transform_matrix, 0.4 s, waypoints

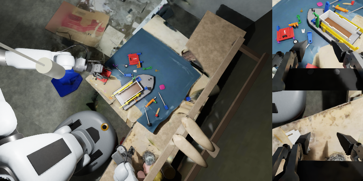R 255 -235 67, 8 8 -99, 100 5 8, 62. L 463 259 140, 55 -53 -65, -70 -71 -2, 59. Camera 463 -40 1087, 8 11 -99, 81 -59 0
right matrix: -0.054 0.995 0.078 0.255 0.996 0.048 0.080 -0.235 0.076 0.082 -0.994 0.067; gripper: 0.062
left matrix: 0.448 -0.705 0.550 0.463 -0.465 -0.709 -0.530 0.259 0.763 -0.019 -0.646 0.140; gripper: 0.059

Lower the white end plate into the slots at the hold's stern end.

right matrix: -0.464 0.885 0.012 0.194 0.886 0.464 0.014 -0.310 0.007 0.017 -1.000 0.050; gripper: 0.063
left matrix: 0.448 -0.705 0.550 0.463 -0.466 -0.709 -0.530 0.259 0.763 -0.019 -0.646 0.140; gripper: 0.060
